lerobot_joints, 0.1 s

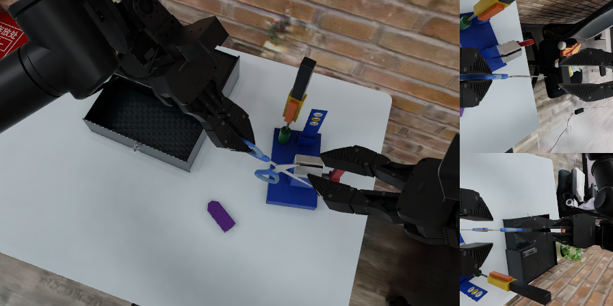R joints -36 -53 18 -137 -59 66 36, 389 -40 264, 16 80 -58, 98 -20 1, 31. L joints -54 53 -45 -108 27 35 -79, 411 88 207, -15 -72 -68, -98 20 1, 7. Camera 174 15 771, 35 14 -93, 38 -93 0
{"right_j1.pos": -35.9, "right_j2.pos": -53.3, "right_j3.pos": 17.6, "right_j4.pos": -137.0, "right_j5.pos": -59.3, "right_j6.pos": 66.0, "right_j7.pos": 35.9, "right_grip.pos": 29, "left_j1.pos": -53.9, "left_j2.pos": 52.7, "left_j3.pos": -44.7, "left_j4.pos": -108.4, "left_j5.pos": 26.7, "left_j6.pos": 35.4, "left_j7.pos": -79.0, "left_grip.pos": 6}

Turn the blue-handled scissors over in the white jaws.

{"right_j1.pos": -36.1, "right_j2.pos": -52.1, "right_j3.pos": 18.6, "right_j4.pos": -136.9, "right_j5.pos": -59.0, "right_j6.pos": 66.7, "right_j7.pos": 35.0, "right_grip.pos": 24, "left_j1.pos": -53.9, "left_j2.pos": 52.7, "left_j3.pos": -44.7, "left_j4.pos": -108.4, "left_j5.pos": 26.6, "left_j6.pos": 35.4, "left_j7.pos": -79.0, "left_grip.pos": 0}
